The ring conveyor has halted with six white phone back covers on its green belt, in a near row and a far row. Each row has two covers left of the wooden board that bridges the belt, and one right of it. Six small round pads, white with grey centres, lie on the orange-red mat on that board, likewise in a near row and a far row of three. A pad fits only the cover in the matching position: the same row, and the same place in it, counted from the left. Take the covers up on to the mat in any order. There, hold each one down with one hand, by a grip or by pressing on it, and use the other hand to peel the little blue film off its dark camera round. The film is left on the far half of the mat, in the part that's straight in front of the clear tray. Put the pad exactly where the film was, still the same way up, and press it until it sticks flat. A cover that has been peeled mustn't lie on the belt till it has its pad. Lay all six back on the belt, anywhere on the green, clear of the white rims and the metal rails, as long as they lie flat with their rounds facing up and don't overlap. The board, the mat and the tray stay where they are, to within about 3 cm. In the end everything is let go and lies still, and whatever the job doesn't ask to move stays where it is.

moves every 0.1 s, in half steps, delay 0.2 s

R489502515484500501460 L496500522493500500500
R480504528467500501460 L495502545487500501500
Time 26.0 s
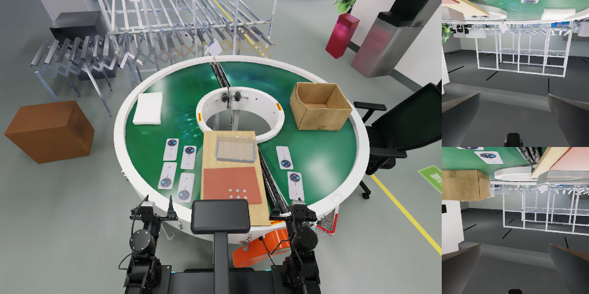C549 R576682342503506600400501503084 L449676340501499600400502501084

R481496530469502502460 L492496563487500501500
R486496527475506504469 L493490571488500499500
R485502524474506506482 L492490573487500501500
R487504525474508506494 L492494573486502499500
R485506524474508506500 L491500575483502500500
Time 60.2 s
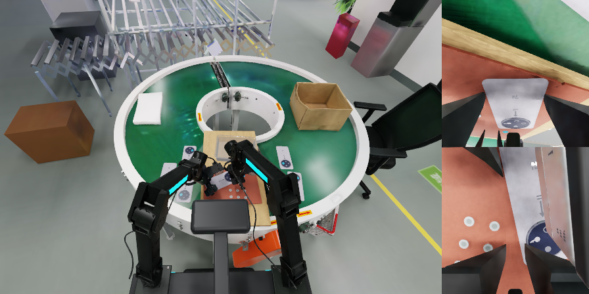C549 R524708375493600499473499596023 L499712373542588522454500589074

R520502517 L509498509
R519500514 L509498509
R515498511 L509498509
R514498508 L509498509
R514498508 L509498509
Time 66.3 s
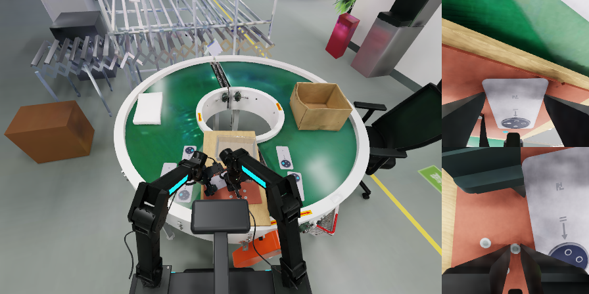C549 R520712367493600499472499596012 L499712373542588522454500589074

R502468521 L510498507
R503468544 L509498509
R505476545 L509498509
R504488522 L509498509
R502498518 L509498509
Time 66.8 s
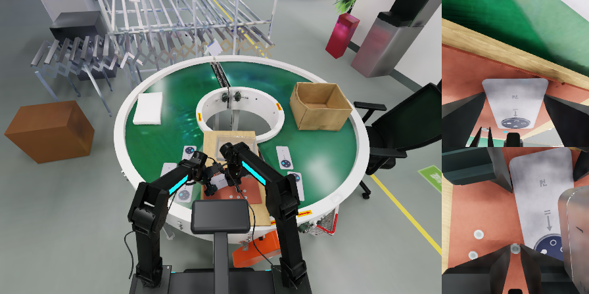C549 R520707372494600498473500596012 L499712373542588522454500589074

R501500523 L509498509
R501502526 L509498509
R501500523 L509498509
R499500519 L509498509
R500500517 L509498509
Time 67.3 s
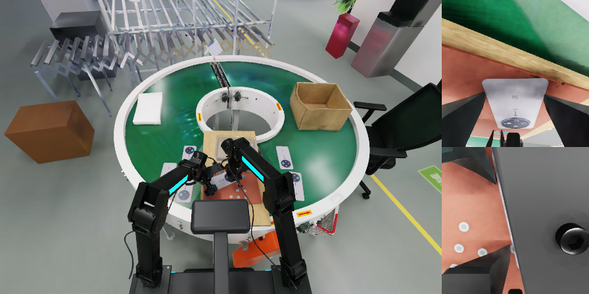C549 R521707376494600498473501596012 L499712373542588522454500589074

R500500517 L509498509
R499500519 L509498509
R499498514 L509498509
R500498507 L509498509
R499496504 L509498509
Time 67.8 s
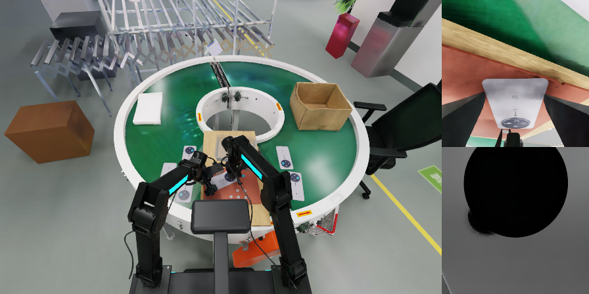C549 R521708380494600497473501596012 L499712373542588522454500589074

R496496505 L509498509
R496496505 L509498509
R498496503 L509498509
L509498509
L509498509
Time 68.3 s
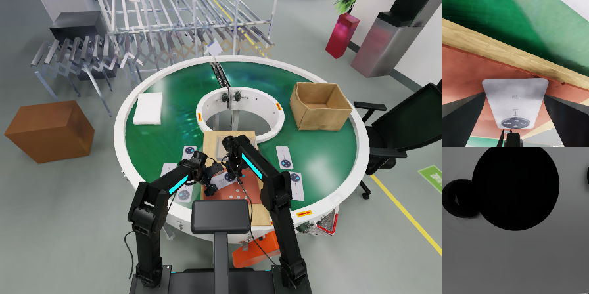C549 R522708381494600498473501596012 L499712373542588522454500589074

L509498509
R499504504 L509498509
R499510504 L509498509
R499516502 L509498509
R500520500 L509498509
R500518500 L509498509
R499510502 L509498509
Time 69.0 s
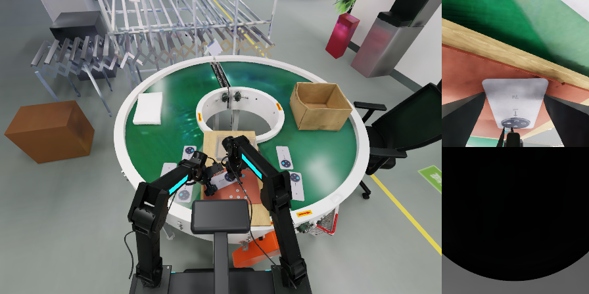C549 R521709381493600498472500596012 L499712373542588522454500589074

R500506500 L509498509
R499504502 L509498509
R499504502 L509498509
R499504502 L509498509
R499504502 L509498509
L509498509
L509498509
L509498509
L509498509
R499502502500500500514 L509498509
R499502502502500501507 L509498509
R500488503 L509498509
R499472509 L509498509
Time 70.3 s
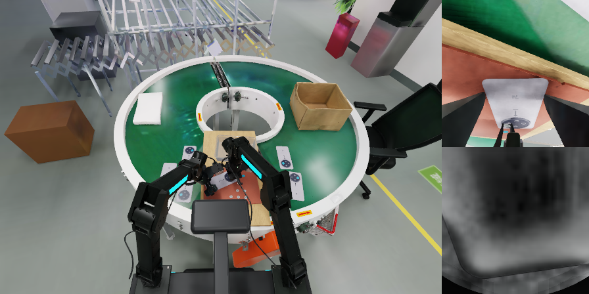C549 R522711380493600497472501596017 L499712373542588522454500589074

R498476506 L509498509
R502484497 L509498509
R504492491 L509498509
R503492492 L509498509
R505494494 L510498507
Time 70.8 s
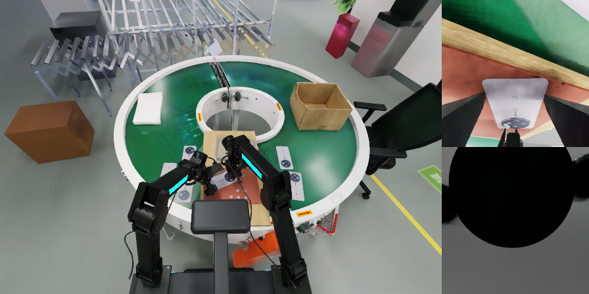C549 R521708382492600499472498596018 L499712373542588522454500589074

R505494494 L509498509
R504494495 L509498509
R502494497 L509498509
R501494498 L509498509
R500494500 L509498509
